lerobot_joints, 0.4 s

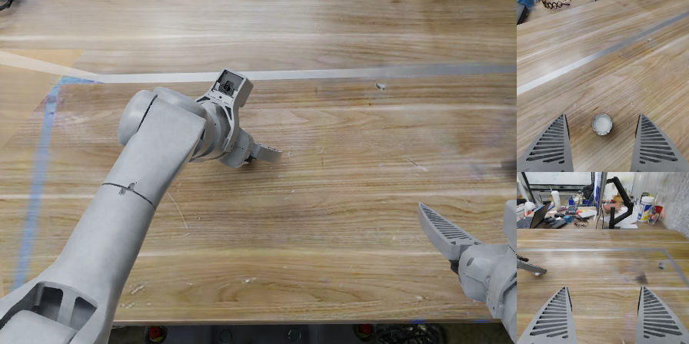R joints -136 0 9 -151 3 -48 5, 373 -272 227, 78 -1 -63, 0 -100 1, 118. L joints 67 -1 22 -74 10 59 -18, 585 29 52, 43 -25 -86, -50 -87 0, 119. Camera 39 12 1002, 46 -1 -89, -1 -100 0
{"right_j1.pos": -136.2, "right_j2.pos": -0.3, "right_j3.pos": 8.6, "right_j4.pos": -150.7, "right_j5.pos": 2.9, "right_j6.pos": -48.1, "right_j7.pos": 5.0, "right_grip.pos": 99, "left_j1.pos": 67.2, "left_j2.pos": -0.7, "left_j3.pos": 21.9, "left_j4.pos": -74.5, "left_j5.pos": 9.8, "left_j6.pos": 59.3, "left_j7.pos": -18.0, "left_grip.pos": 99}

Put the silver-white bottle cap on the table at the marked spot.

{"right_j1.pos": -136.2, "right_j2.pos": -0.3, "right_j3.pos": 8.6, "right_j4.pos": -150.7, "right_j5.pos": 2.9, "right_j6.pos": -48.1, "right_j7.pos": 5.0, "right_grip.pos": 99, "left_j1.pos": 67.0, "left_j2.pos": -0.7, "left_j3.pos": 21.8, "left_j4.pos": -73.7, "left_j5.pos": 9.6, "left_j6.pos": 58.6, "left_j7.pos": -18.1, "left_grip.pos": 96}
